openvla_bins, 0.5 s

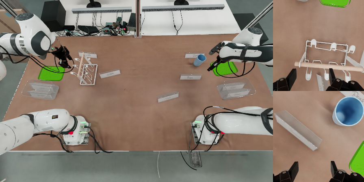R 624 -195 883, 0 34 94, 77 -60 22, 69. L -494 -205 786, -4 33 94, -10 -94 33, 70. Camera 936, -1 -35 -94

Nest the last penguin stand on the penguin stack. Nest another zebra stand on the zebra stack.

83 128 133 127 103 62 201 180 119 149 128 125 120 200
